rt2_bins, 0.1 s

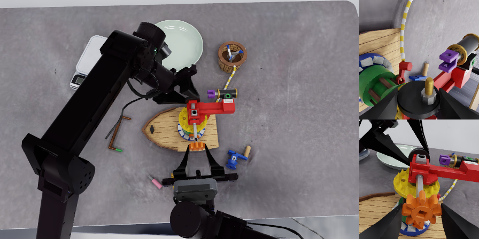R 275 -31 135, 97 3 -22, 6 -99 13, 39. L 411 -16 135, -19 -71 -68, 6 -70 72, 39. Camera 148 13 748, 32 0 -95, 0 -100 0

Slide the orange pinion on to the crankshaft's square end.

0 129 128 128 128 128 128 255 128 128 128 128 128 128 255
